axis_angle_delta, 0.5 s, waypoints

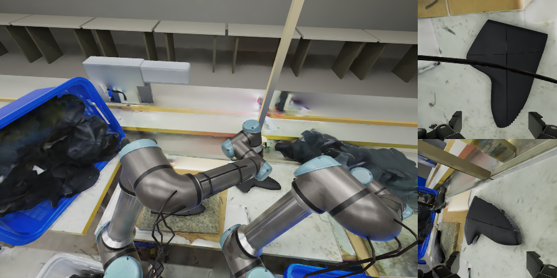R 471 -503 110, 18 84 -52, 13 -54 -83, 87. L 499 -293 166, -10 -30 -95, 98 -17 -5, 87. Camera -47 -42 986, 68 3 -73, 6 -100 2

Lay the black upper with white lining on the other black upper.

right position: -0.9 -2.5 0.9; rotation: 0.62 0.37 -0.69 22.9; gripper: 8.7
left position: 0.9 -11.4 -12.5; rotation: -0.04 -0.32 -0.95 10.1; gripper: 8.7
